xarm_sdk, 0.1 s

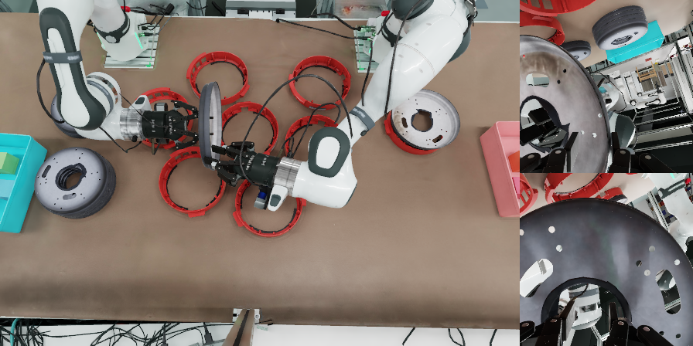R 480 -118 287, 1 100 0, -86 1 50, 40. L 581 -96 322, -31 -94 -13, 89 -34 31, 38. Camera 881 24 1056, -33 0 -95, -1 100 0
right.set_servo_cartesian([480.2, -118.4, 287.0, 90.1, 59.8, 179.7])
right.set_gripper_position(384)
left.set_servo_cartesian([581.0, -96.2, 321.7, 112.5, 70.1, 2.9])
left.set_gripper_position(371)

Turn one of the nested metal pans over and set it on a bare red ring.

right.set_servo_cartesian([480.2, -118.4, 287.0, 90.0, 59.9, 179.6])
right.set_gripper_position(779)
left.set_servo_cartesian([591.8, -101.7, 325.0, 107.8, 71.1, -0.5])
left.set_gripper_position(368)
